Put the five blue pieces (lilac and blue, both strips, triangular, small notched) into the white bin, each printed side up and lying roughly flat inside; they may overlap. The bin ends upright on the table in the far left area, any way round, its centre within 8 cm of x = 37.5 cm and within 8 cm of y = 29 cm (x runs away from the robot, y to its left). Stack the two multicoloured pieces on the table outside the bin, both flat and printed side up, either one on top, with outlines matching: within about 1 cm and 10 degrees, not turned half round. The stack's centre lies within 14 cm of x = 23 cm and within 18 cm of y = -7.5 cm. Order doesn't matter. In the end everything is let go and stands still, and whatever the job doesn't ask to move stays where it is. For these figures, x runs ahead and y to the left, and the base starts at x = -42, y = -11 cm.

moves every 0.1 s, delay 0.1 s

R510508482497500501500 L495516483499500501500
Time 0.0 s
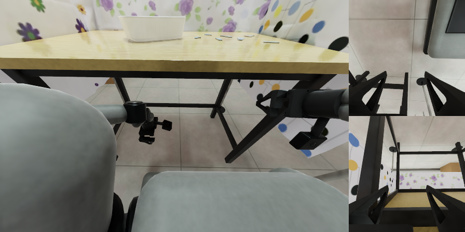C546 R577555313501562578400500502089e611570219 L468618322499600504498504400089e413532266

R519518463494501502500 L490529468499501501500
R522515458496503504500 L487537453496501501500
R518510461498503505500e474522471 L487532456
R512500466500503507500e477518479 L490526455499500500500e500492486
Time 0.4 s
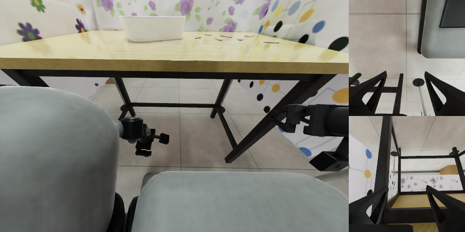C546 R582559300500565576400498502089e604575210 L464630308498600501497501400089e411533262

R510492470503503508500 L491525451498500500500e501490487
R507483475505503508500 L491518455499500500500
R505479477506503509500 L492514459501500499500
R502471480508502511500 L494508473
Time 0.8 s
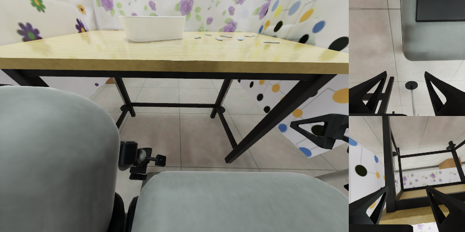C546 R585554288495561579401486504089e597581204 L460641286499600498497498400089e411532256

R500465482510502512500 L499501491
R497456483511502514500 L501496508
R496452484511501516500 L502496508e503493513
R499466490507500510500e502499511 L502495506
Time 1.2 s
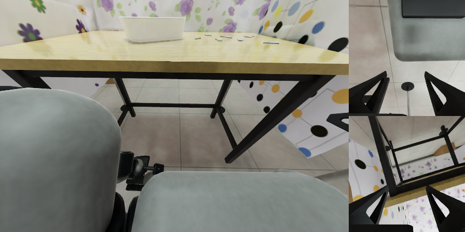C546 R584540281486548587405469502089e595584205 L459643279499600496498496400089e410531254

R500487497503500503500 L502494508
L501497508
L501501497
L500501497
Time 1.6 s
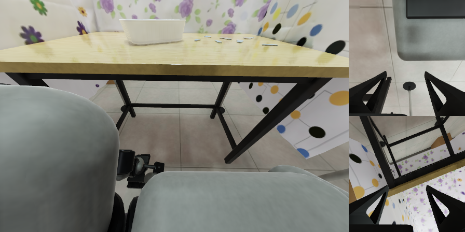C546 R586530281483542589407463499089e599581210 L462639282499600498499498400089e414527255

hold
L499499501
hold
hold
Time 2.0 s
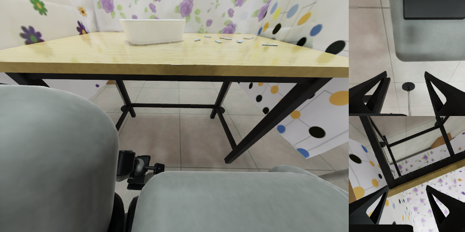C546 R586530281483542589407463499089e599581210 L463640281500600497499497400089e414527256

hold
R501492500e500491499 L500492500e500492501
R501485500e500484499 L500485500e500485501
R500480500e500479499 L500479501e500480501
R500478500e500477500 L500478501e500478500
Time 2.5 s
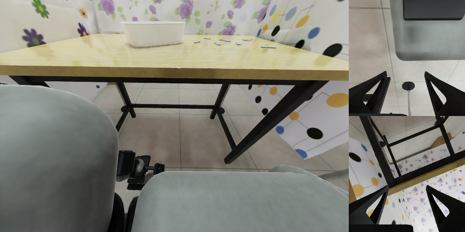C546 R586530281483542589407463500089e599581210 L463639281500600497499497400089e414526256

R501478500e501477500 L500478500e500478500
R500478500e501477500 L500478500e500478500
R500478500e500477500 L500477500e500478500
R500477500e500476500 L500477500e500478501
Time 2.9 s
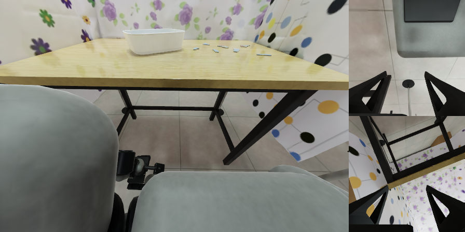C546 R583531278484542589407463501089e595582206 L459640279500600497498497400089e411527254

R500477500e501476500 L500477500e500478500
R500477500e501477500 L500478500e500478500
R500478500e501477500 L500478500e500479500
R500478500e500476500 L500478500e500478500
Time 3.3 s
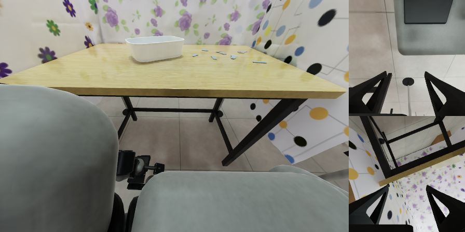C546 R585529279484542589407463501089e597580208 L461638281500600497498497400089e412525256

R500477500e500476500 L500477500e500478500
R500477500e501476500 L500477500e500478500
R500477500e501476500 L500477499e500478500
R500477500e501477500 L500478500e500478500
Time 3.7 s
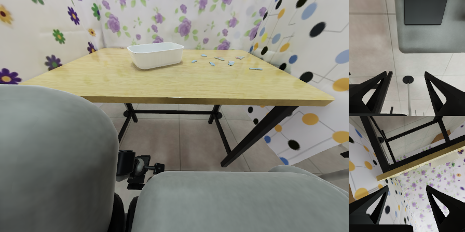C546 R586530278485542590407463502089e597581206 L462639280499600497497497400089e413527255

R500478500e501477500 L500478500e500478500
R500478500e500477500 L500478500e500478500
R500477500e500476500 L500477500e500478501
R500477500e500476500 L500477500e500478501
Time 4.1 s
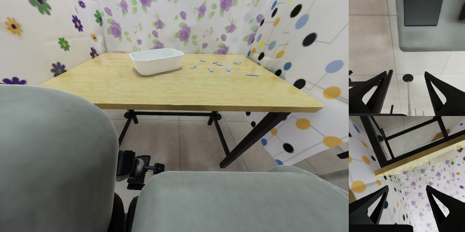C546 R586532280484542589407463501089e598583208 L462641282500600497498497400089e414529257

R499477499e501476500 L500477501e500478500
R500478500e501477500 L500478501e500479500
R500478500e501477500 L500478500e500479500
R500477500e501476500 L500478500e500479501
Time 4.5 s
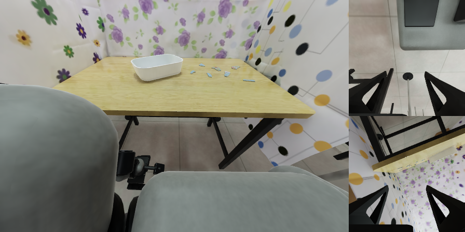C546 R590525283483542589407463500089e602576212 L466634283500600497499497400089e417521258

R500477500e500476500 L500477500e500479501
R500477500e500476500 L500477500e500479500
R499477500e501477500 L500477500e500478500
R499478500e501477500 L499478500e500479500
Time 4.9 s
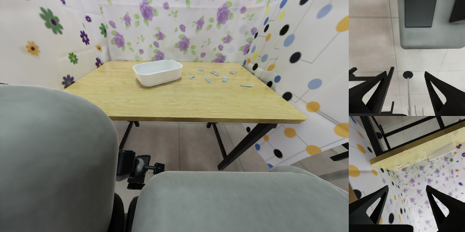C546 R587531279484542589407463501089e599582207 L463640280500600497498497400089e414528254

R500478500e501477500 L499478500e500479500
R500477500e501477500 L500477499e500478500
R500477500e501476500 L500477500e500478501
R500477500e501477500 L500477499e500478501
